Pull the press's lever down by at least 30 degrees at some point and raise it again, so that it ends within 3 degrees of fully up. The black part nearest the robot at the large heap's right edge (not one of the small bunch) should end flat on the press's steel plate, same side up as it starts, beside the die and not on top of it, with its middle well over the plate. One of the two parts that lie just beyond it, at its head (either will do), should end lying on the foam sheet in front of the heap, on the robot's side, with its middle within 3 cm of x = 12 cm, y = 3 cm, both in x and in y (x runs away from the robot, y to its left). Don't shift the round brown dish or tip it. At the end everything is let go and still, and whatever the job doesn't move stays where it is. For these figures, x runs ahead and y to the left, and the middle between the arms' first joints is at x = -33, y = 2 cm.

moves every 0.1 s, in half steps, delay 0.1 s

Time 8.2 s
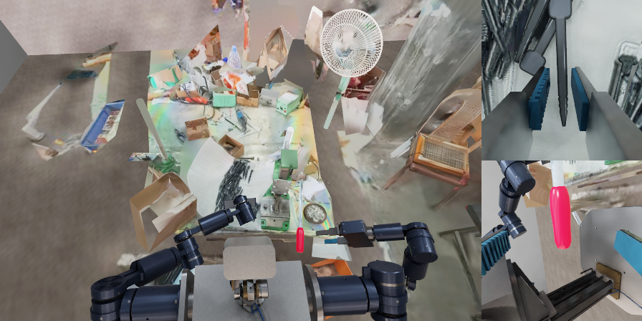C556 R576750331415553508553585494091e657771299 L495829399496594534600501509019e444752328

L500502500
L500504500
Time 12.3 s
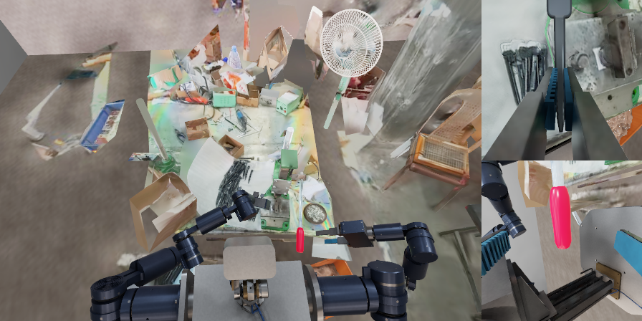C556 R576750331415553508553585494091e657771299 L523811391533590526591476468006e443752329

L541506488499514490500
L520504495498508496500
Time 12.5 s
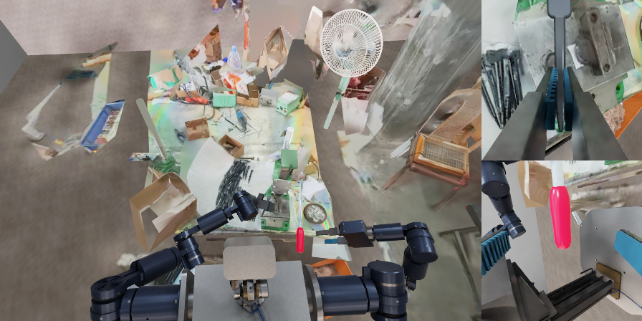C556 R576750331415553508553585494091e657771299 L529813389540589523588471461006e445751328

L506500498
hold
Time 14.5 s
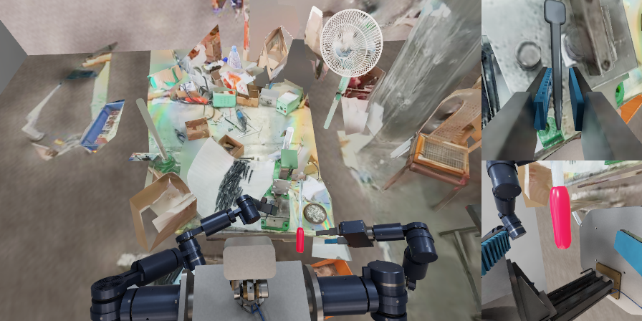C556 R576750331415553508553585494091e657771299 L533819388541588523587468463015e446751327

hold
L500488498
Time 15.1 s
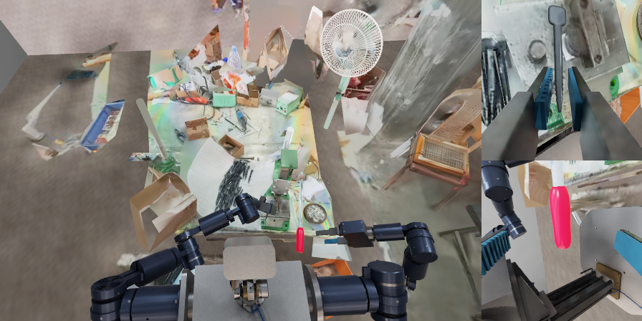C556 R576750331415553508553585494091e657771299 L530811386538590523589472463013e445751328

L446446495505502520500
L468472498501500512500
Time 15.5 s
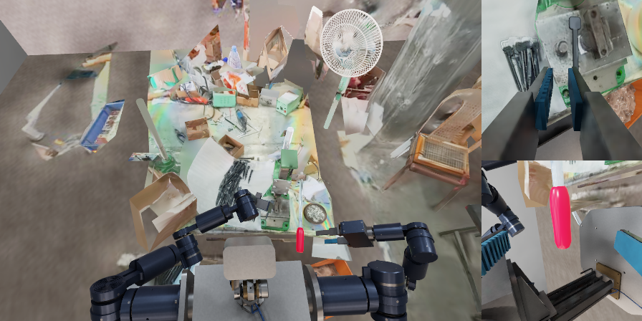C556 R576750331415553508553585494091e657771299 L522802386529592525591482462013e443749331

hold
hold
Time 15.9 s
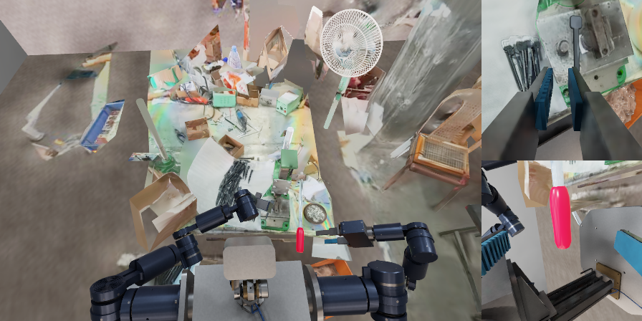C556 R576750331415553508553585494091e657771299 L521802386529592525591483461007e443749331

L434536538
L423540546
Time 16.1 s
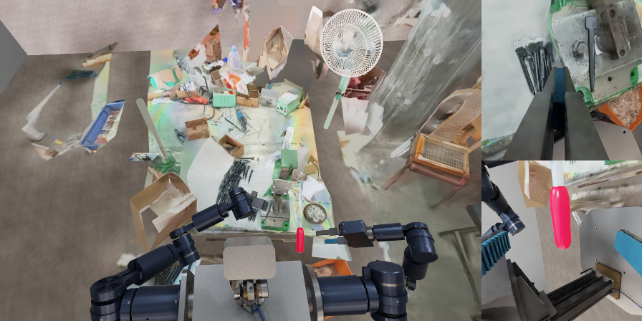C556 R576750331415553508553585494091e657771299 L515805390528592525590483461000e438751332

L417542547500502500500
L417542545
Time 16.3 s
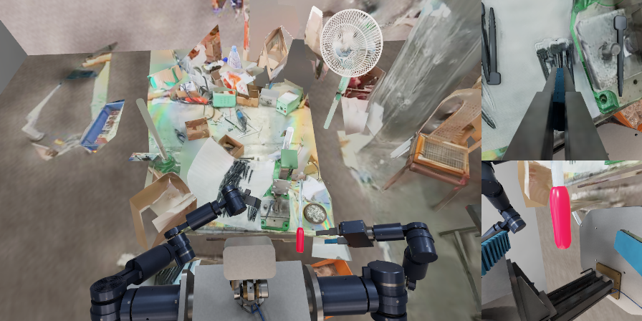C556 R576750331415553508553585494091e657771299 L507809395529592525590483460000e432753333

L425554542
L432564540500502500500
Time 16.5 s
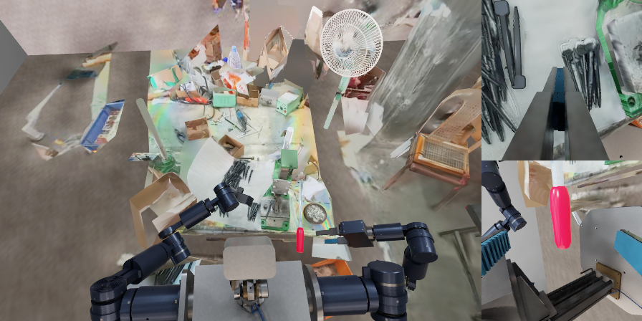C556 R576750331415553508553585494091e657771299 L499814399529592525590483459000e426755334

L452562525
L473554514
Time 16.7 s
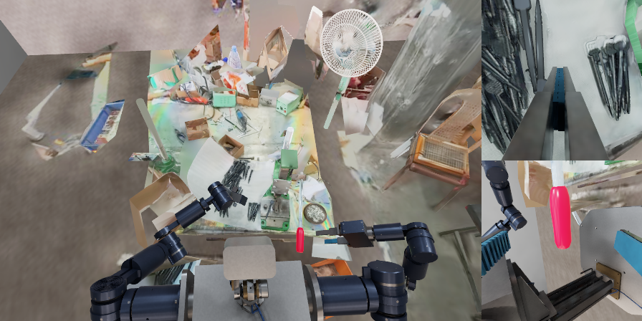C556 R576750331415553508553585494091e657771299 L492821403529592525589483459000e423757334

L490536507
L494520504
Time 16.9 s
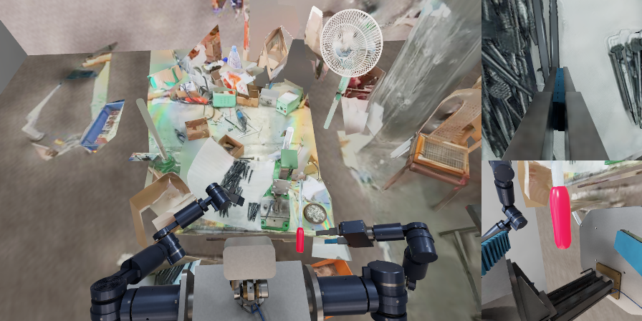C556 R576750331415553508553585494091e657771299 L490826404529592525589483459000e421758333

L498508502
hold
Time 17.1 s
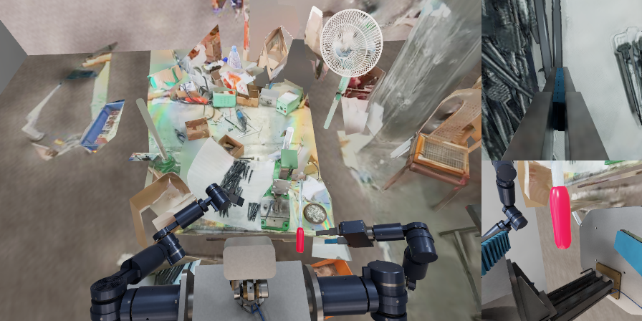C556 R576750331415553508553585494091e657771299 L489828405529592525589483459000e421758333

hold
hold
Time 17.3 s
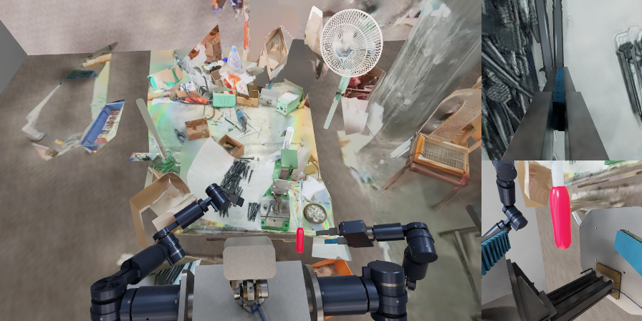C556 R576750331415553508553585494091e657771299 L489828405529592525589483459000e421758333

hold
L500500498
L502502498
L504504498500498500500
L504502498
L502502498
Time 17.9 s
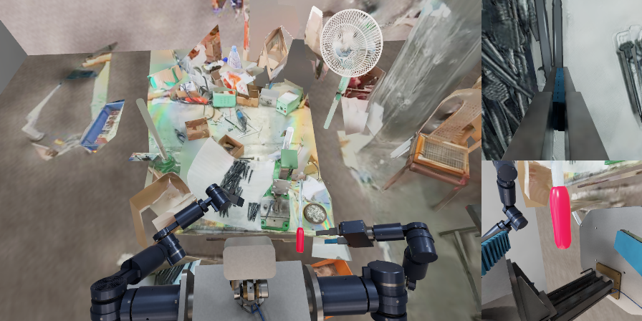C556 R576750331415553508553585494091e657771299 L490828404529592525590482460000e421759333

L500502498
L500504498
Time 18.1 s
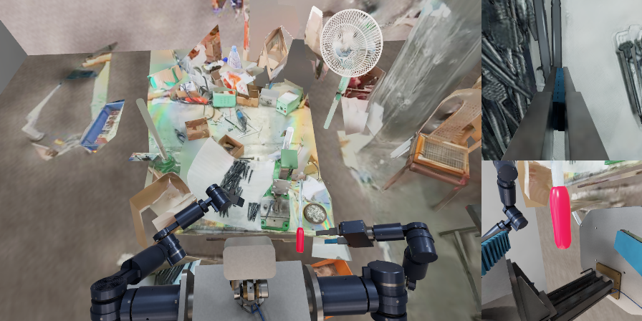C556 R576750331415553508553585494091e657771299 L490829404529592525590482460000e422759333

L500504500
L500504500
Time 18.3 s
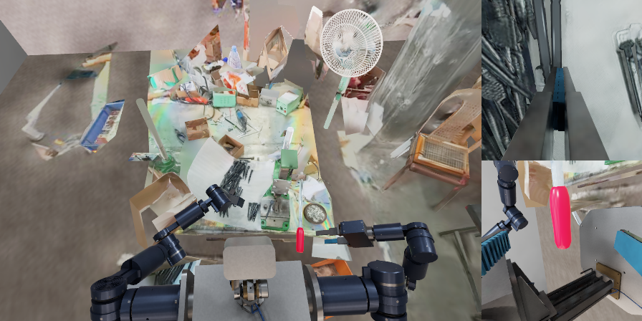C556 R576750331415553508553585494091e657771299 L490829404529592525590482460000e422759333

L500500500
hold
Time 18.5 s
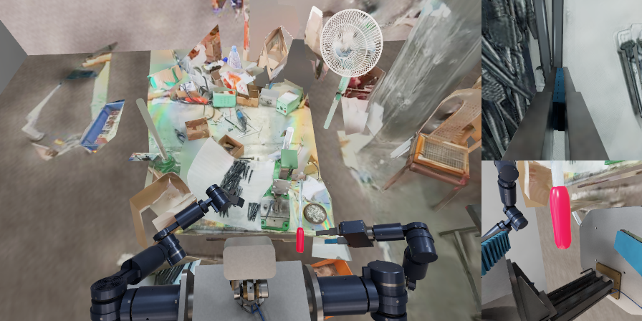C556 R576750331415553508553585494091e657771299 L490829404529592525590482460000e422759333

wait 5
L500502496
L500502492
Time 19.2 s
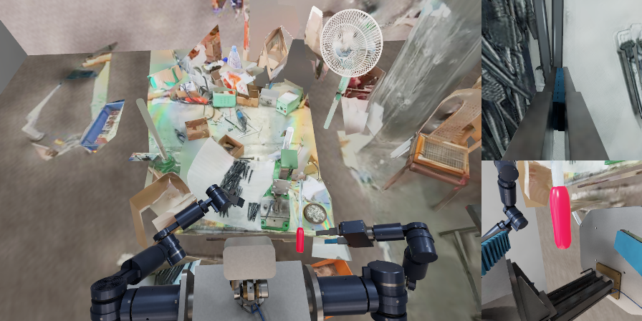C556 R576750331415553508553585494091e657771299 L490829404529592525590482460000e422759332

L501506488
L503506486
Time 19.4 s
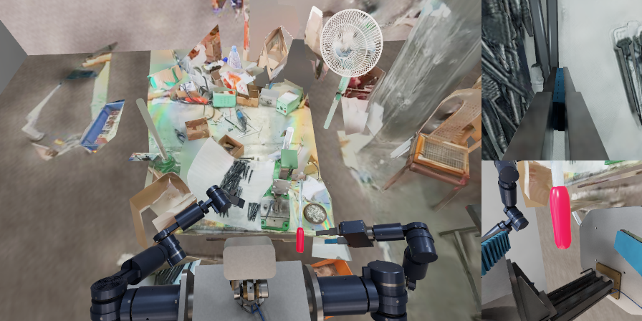C556 R576750331415553508553585494091e657771299 L491829403529592525590482459000e421760332

L503506482
L501508478e503524480
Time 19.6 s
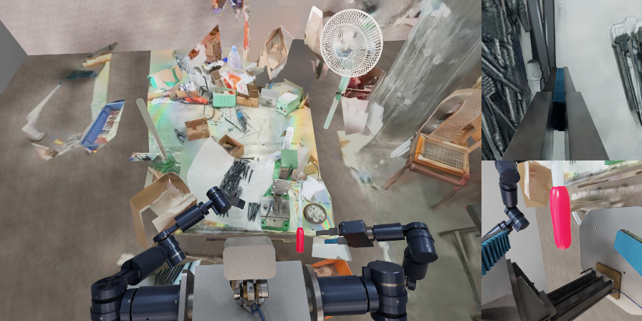C556 R576750331415553508553585494091e657771299 L491829402530592525590482459000e421761331

L501506474e503528476
L504504470
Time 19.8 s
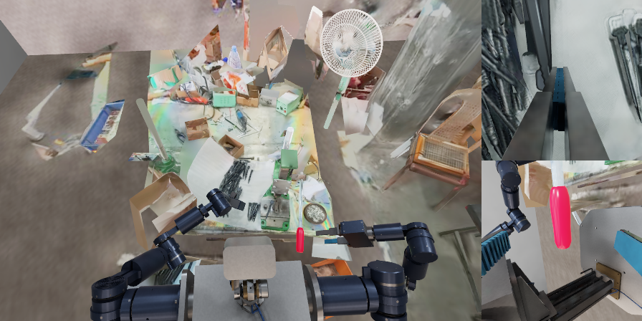C556 R576750331415553508553585494091e657771299 L491830399529592525590483459000e421764329

L504504470
L501504476
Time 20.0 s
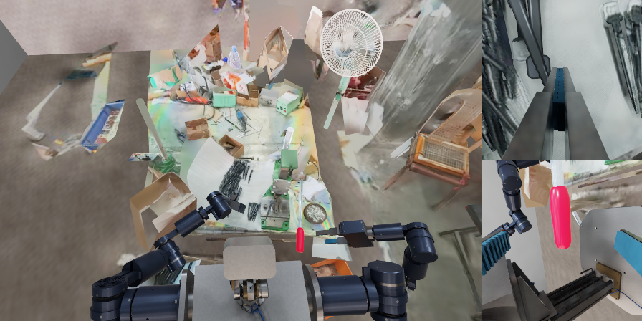C556 R576750331415553508553585494091e657771299 L492830396530592525590482459000e421766327

L501502476
L504502472
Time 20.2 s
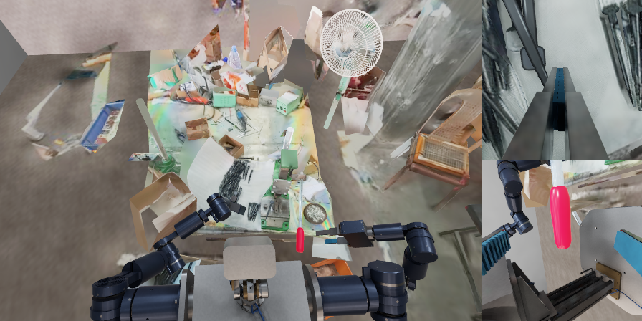C556 R576750331415553508553585494091e657771299 L492830394529592525590483459000e421768326

L504504470e510524473
L501502476e512522473
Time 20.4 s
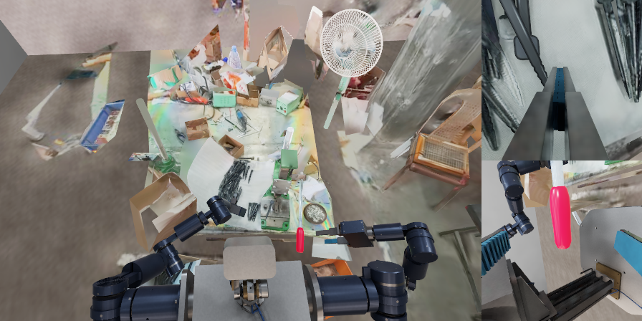C556 R576750331415553508553585494091e657771299 L492830391529592526590483459000e420769324

L503502474
L504502472
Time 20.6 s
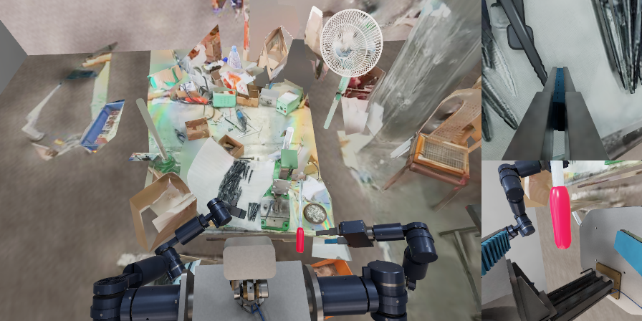C556 R576750331415553508553585494091e657771299 L493830389529592525590483459000e422772321

L504502472
L503502476
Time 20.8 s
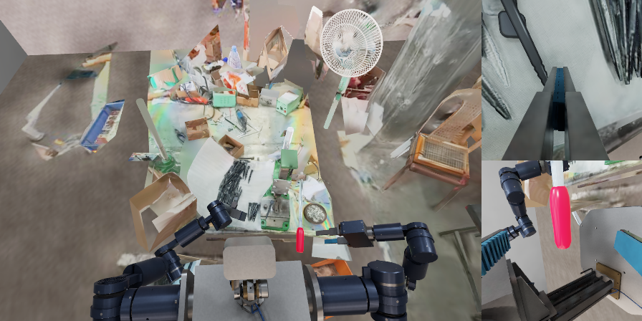C556 R576750331415553508553585494091e657771299 L493830386529592525590483459000e421773319

L501502476e511518475
L503502476e514518473
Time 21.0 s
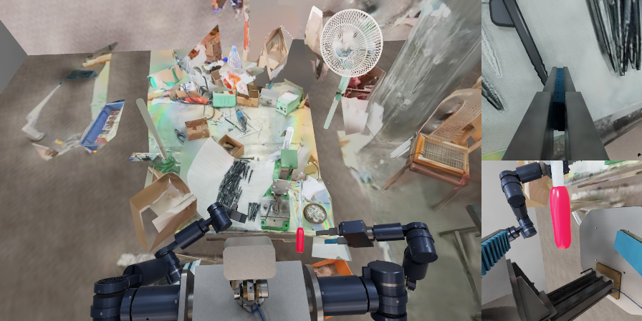C556 R576750331415553508553585494091e657771299 L493830384529592525590483459000e422775318

L503504476
L503502480
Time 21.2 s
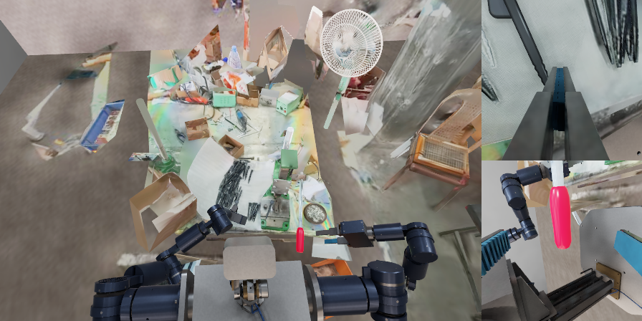C556 R576750331415553508553585494091e657771299 L494830381529592525590483459000e423776315

L501502482
L501500484
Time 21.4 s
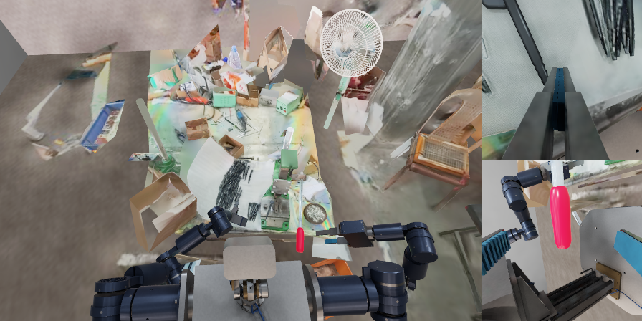C556 R576750331415553508553585494091e657771299 L494830379529592525590483459000e423777314

L501502484e511510479
L501502490e515508481
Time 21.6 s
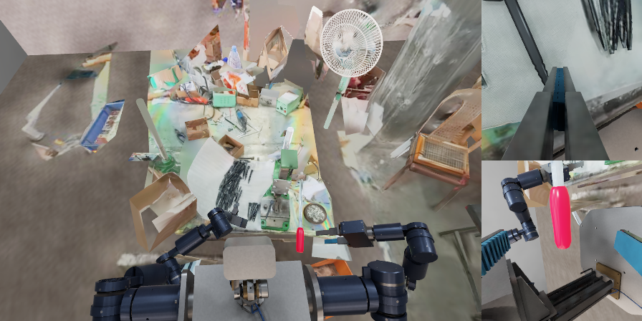C556 R576750331415553508553585494091e657771299 L494830378529592526590483459000e423778312

L500494496
L500486500
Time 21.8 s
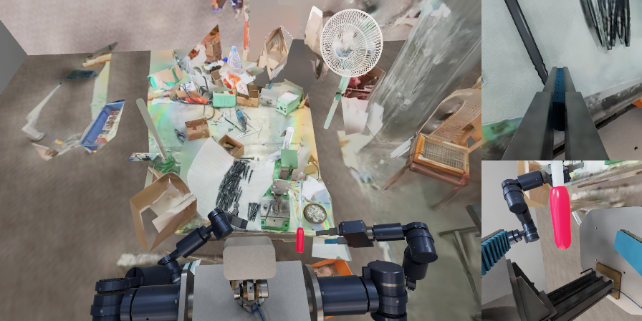C556 R576750331415553508553585494091e657771299 L494830377529592525590483459000e424779311

L500472500
L500460500
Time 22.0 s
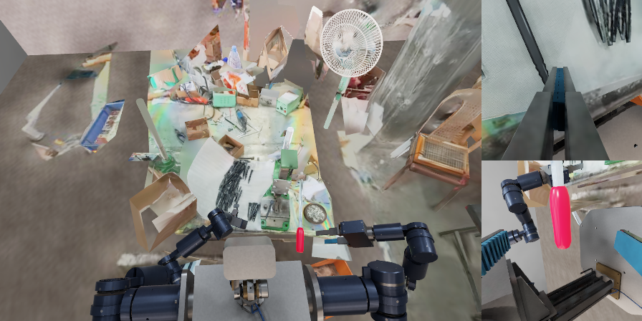C556 R576750331415553508553585494091e657771299 L493829376528593525590483459000e425779311

L500474500
L502494500
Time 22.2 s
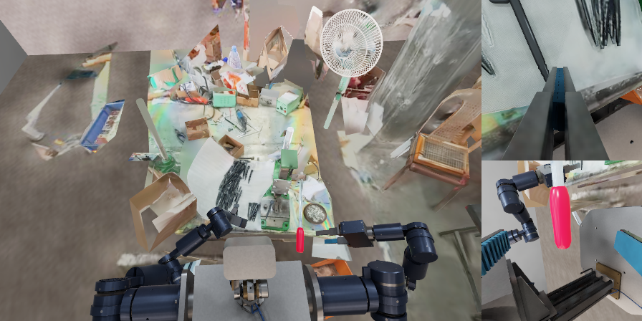C556 R576750331415553508553585494091e657771299 L493825376529593525590483459000e425778312

hold
hold
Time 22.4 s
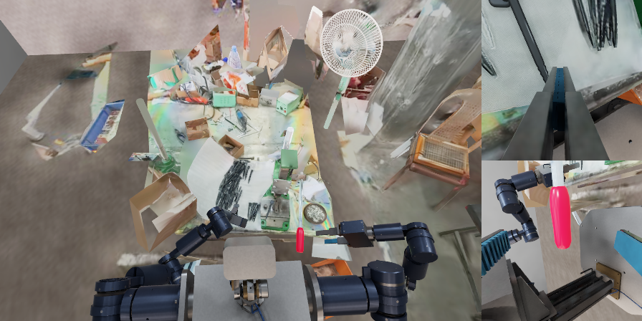C556 R576750331415553508553585494091e657771299 L493825376529593525590483459000e425778312

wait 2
L496456494500500500540
L493412486500500500540
L495418488500500500540
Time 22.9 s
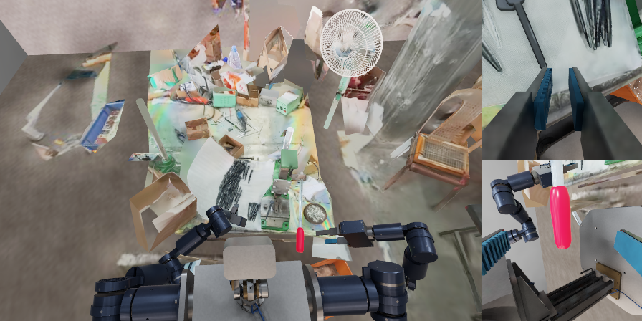C556 R576750331415553508553585494091e657771299 L493819375528593524590483460025e426777313

L494442492500500500540
L496470496500500500540
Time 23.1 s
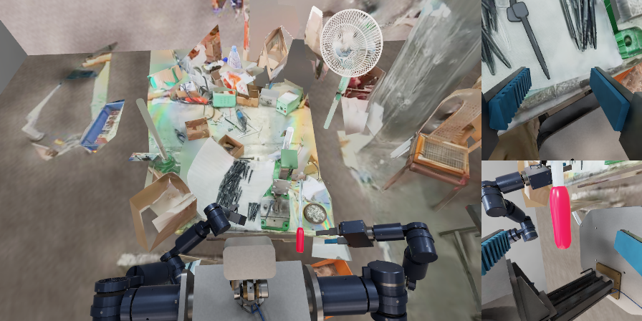C556 R576750331415553508553585494091e657771299 L492811374528593525590483460061e427775315

L500492500500500500521
L500500500500500500505
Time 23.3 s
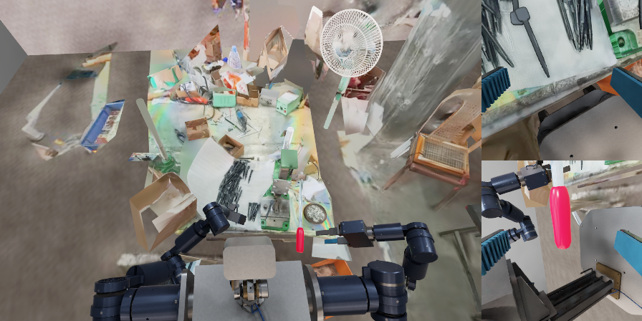C556 R576750331415553508553585494091e657771299 L492808374529593525590483460089e428774315

hold
hold
